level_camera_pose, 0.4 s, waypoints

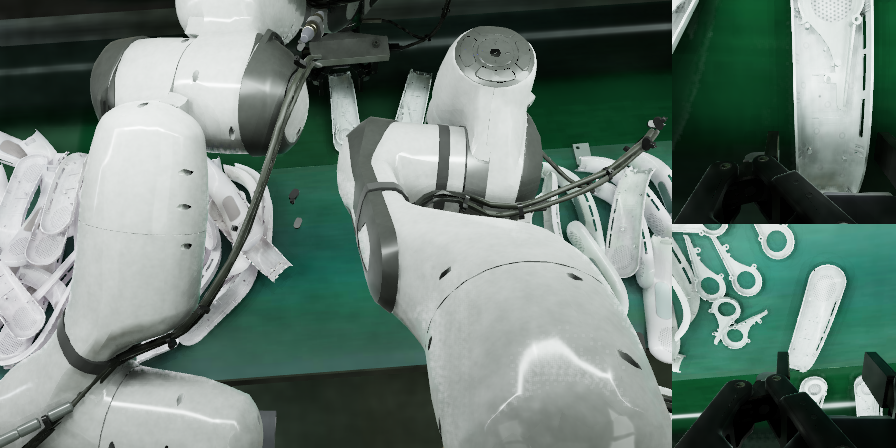R 132 726 450, 1 97 23, -100 0 4, 59. L -12 920 790, 0 100 -10, -99 -1 -10, 74. Camera 939, -2 88 47, 100 2 0
R533681362501597523400500504059 L497730447500600490401499490074

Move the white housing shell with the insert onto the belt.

R533682362501597523400500504059 L497729446501599490401500489074
